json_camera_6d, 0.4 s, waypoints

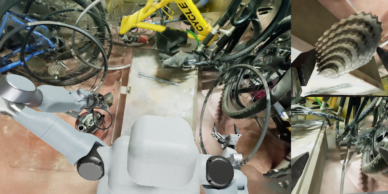R 417 136 1130, 7 -79 60, 100 8 -2, 101. L -235 24 1290, 32 2 95, -65 -72 24, 82. Camera 1526, 1 -33 -94
{"right": {"position": [0.417, 0.136, 1.130], "rotation": [0.028, -0.604, -0.796, 0.997, 0.076, -0.023], "gripper": 0.101}, "left": {"position": [-0.235, 0.024, 1.290], "rotation": [-0.684, 0.697, 0.216, -0.655, -0.717, 0.239], "gripper": 0.082}}

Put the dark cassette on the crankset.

{"right": {"position": [0.417, 0.136, 1.130], "rotation": [0.028, -0.603, -0.797, 0.997, 0.074, -0.020], "gripper": 0.101}, "left": {"position": [-0.325, 0.081, 1.301], "rotation": [-0.696, 0.684, 0.220, -0.639, -0.729, 0.245], "gripper": 0.062}}
